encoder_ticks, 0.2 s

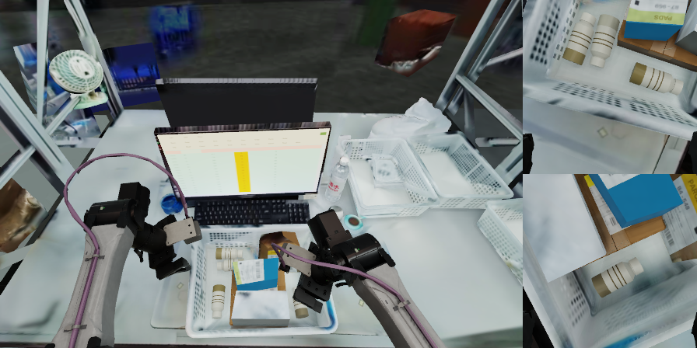R joints 21 67 69 -77 -13 -44, 194 -113 226, 16 30 -94, 92 -39 3, 90. L joints 8 81 83 -84 25 76, 260 196 249, 19 -40 -90, -93 -36 -3, 90. Camera -55 -6 880, 68 0 -73, -1 -100 0
2292,2812,2834,1177,1900,1548,90,2137,2972,2995,1090,2330,2909,90

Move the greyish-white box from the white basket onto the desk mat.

2354,2837,2820,1187,1874,1490,90,2113,2996,2990,1046,2362,3017,90
